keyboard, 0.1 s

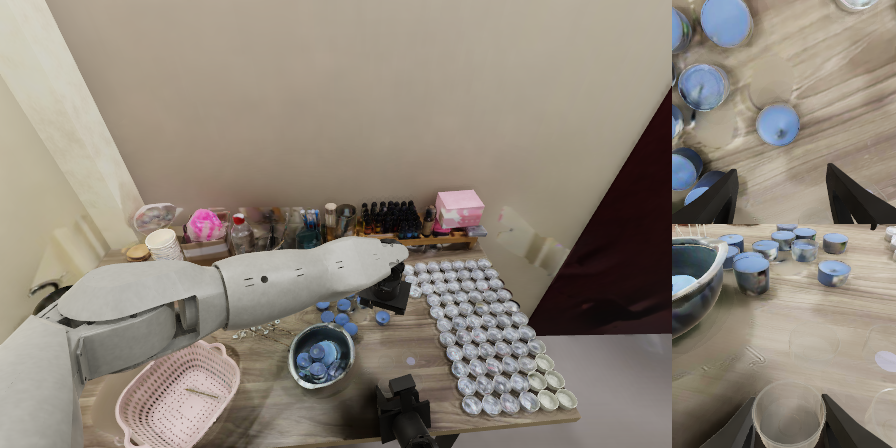R 97 734 318, -25 38 89, 96 -1 27, 39. L 103 669 480, 7 98 18, 94 0 -34, 55. Base. Camera 748, -1 64 76, 100 2 0

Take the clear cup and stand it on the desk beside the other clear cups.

R> x2 L> a1 f2 w2
